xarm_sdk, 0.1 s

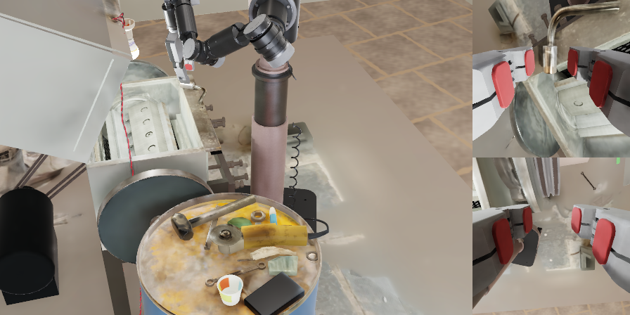R 477 -311 241, 13 4 -99, 21 -98 -1, 64. L 347 1 162, -8 -34 -94, 16 92 -35, 55. Base. Head 14 58. Camera -80 2102 1378, 8 -79 -61, -99 -11 0
right.set_servo_cartesian([477.4, -311.4, 240.5, -179.3, -8.0, 12.2])
right.set_gripper_position(512)
left.set_servo_cartesian([347.3, 1.2, 161.7, -159.7, -1.1, 169.8])
left.set_gripper_position(442)
base.move(0.0, 0.0, 0.0)
head.move(14.1, 58.0)

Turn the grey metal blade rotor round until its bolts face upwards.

right.set_servo_cartesian([477.3, -311.3, 240.7, -179.3, -8.0, 12.3])
right.set_gripper_position(510)
left.set_servo_cartesian([348.4, 1.7, 165.4, -159.7, -0.9, 169.9])
left.set_gripper_position(439)
head.move(14.0, 58.1)
